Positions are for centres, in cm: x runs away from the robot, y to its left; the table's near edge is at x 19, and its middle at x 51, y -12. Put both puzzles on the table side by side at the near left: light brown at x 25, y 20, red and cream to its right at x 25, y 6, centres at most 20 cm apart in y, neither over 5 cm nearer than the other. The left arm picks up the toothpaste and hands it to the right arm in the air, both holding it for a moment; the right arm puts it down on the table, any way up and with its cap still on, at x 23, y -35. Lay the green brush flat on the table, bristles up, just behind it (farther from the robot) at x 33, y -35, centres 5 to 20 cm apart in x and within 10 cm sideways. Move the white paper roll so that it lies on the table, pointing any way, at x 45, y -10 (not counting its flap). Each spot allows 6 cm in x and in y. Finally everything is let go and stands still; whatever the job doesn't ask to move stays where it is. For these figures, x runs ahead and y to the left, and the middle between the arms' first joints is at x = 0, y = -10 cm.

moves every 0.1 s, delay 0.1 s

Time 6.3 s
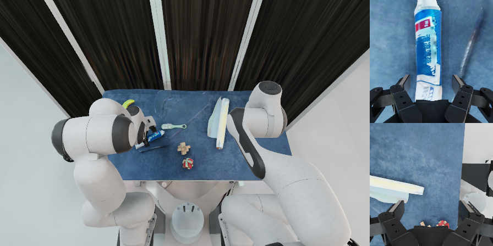C561 R566711352501600501498501400085e563626232 L438783376501600499543499410067e436628311

L497504502
L499504501
L501502500
hold
hold
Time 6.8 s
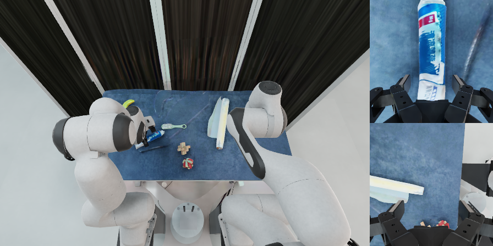C561 R566711352501600501498501400085e563626232 L437784377500600499543499410067e436629312

hold
hold
hold
hold
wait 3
L500499500501500500460
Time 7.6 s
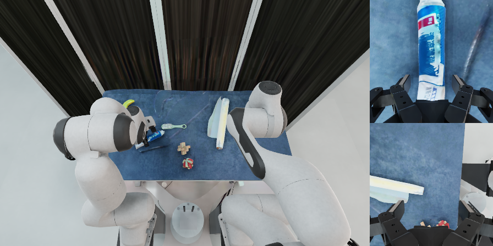C561 R566711352501600501498501400085e563626232 L437784377500600499543499410067e436629312

L500499500501500500460
L500499499500500500460
L500499498500500500460
L500499498500500500460
L500500498500500500460
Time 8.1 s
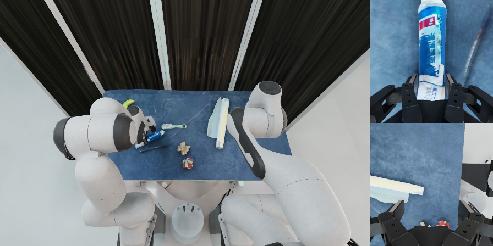C561 R566711352501600501498501400085e563626232 L437784377500600500543500410043e436629312

L500500498500500500460
L500500498
L500500498
L500500498
L500500498
L500500498
L500500498
L500500498
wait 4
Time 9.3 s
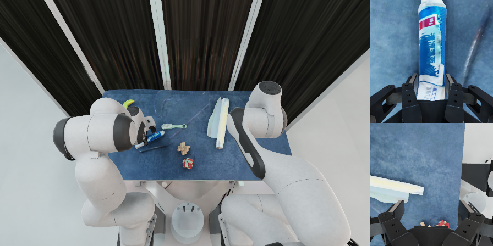C561 R566711352501600501498501400085e563626232 L437784377500600500543500410043e437628311

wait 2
L501486500
L502473500
L510461499
L518452498
L523451497
L531455495500502498490
L535461494501505497490
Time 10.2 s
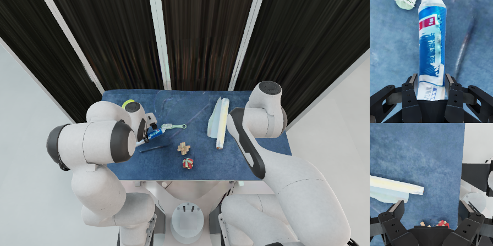C561 R566711352501600501498501400085e563626232 L441773377500600501543501410043e438624302

R490505504500500502482 L539468493501508494490
R481510508500500504482 L541472492502511493490
R470516512500500507486 L542476492502513492490
R462521515499500508495 L542478492501514492490
R459525516499500508500 L543480492501514492490
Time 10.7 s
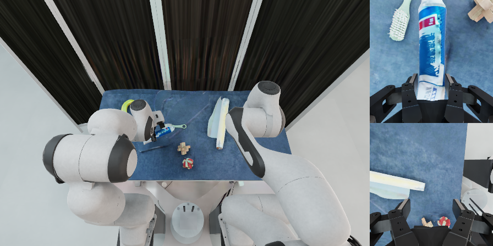C561 R562712353497600501499501400067e564626234 L455764374506600503535501406043e441620291

R458527517499501508500 L544482493501514493490
R459527517499501508500 L545484494501513493490
R459527517499502509500 L546485494501513493490
R459526517499502509500 L547486494501512492490
R459526517499502508500 L547486494501512492490
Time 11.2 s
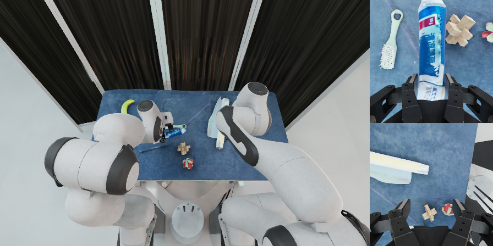C561 R547719359486599501499501400067e566622243 L471760371514599504522501402043e444619286

R459526517498501508500 L548485495500512492490
R459526517498501508500 L548485496500513492490
R459526517499501509500 L550484497500513492490
R460526518499500510500 L551484498500513492490
R462529516499499507500 L550484499500512492490
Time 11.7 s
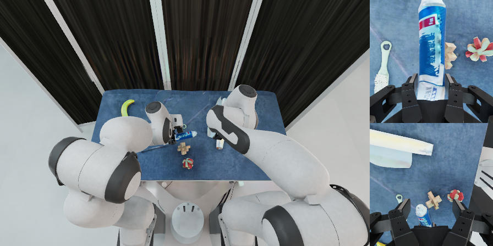C561 R533727363476597501498500400067e566619254 L486757368522598503510501401043e446619284

R465532515499499504500 L548485500499512492490
R475525512 L536488502499509493490
R478526509 L525491504499507494490
R481524508 L516493505499505496490
R482524506 L512495505499504496490
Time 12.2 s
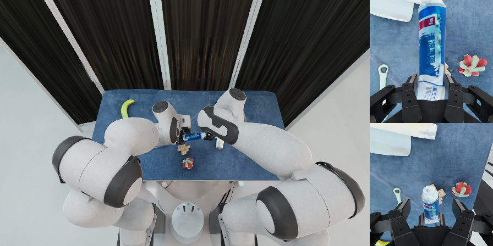C561 R524736366472596500498499400067e564618265 L496755366526596501502501400043e447619284

R485520505 L512495505499503497490
R487518505 L512495505499503497490
R488516505 L511495505499503497490
R489515505 L508498505
R489514504 L503500504
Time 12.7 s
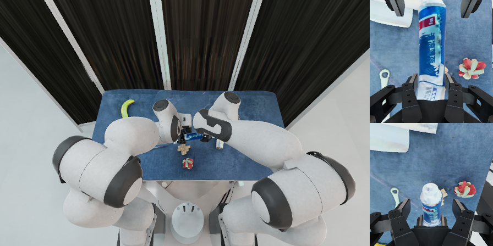C561 R520742367472596500498499400067e562618270 L499753366529596500499501400043e447619284

R489514504 L500502502
R489513504 L498502501
R489513504 L498501500
R491510504
R493508504
